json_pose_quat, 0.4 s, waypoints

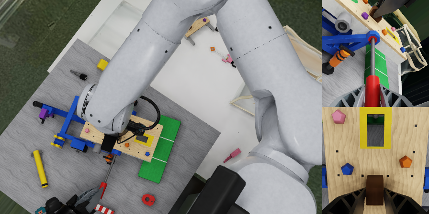R 308 -61 256, -1 1 -100, -25 97 2, 16. L 261 95 235, -14 -92 -35, -68 -17 71, 15. Camera 124 22 1240, 13 -19 -97, -83 -56 0
{"right": {"position": [0.308, -0.061, 0.256], "rotation": [0.005, 0.129, -0.992, -0.007], "gripper": 0.016}, "left": {"position": [0.261, 0.095, 0.235], "rotation": [0.546, 0.750, -0.339, 0.156], "gripper": 0.015}}

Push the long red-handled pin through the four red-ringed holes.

{"right": {"position": [0.308, -0.062, 0.256], "gripper": 0.000}, "left": {"position": [0.266, 0.081, 0.236], "rotation": [0.546, 0.750, -0.339, 0.157], "gripper": 0.000}}
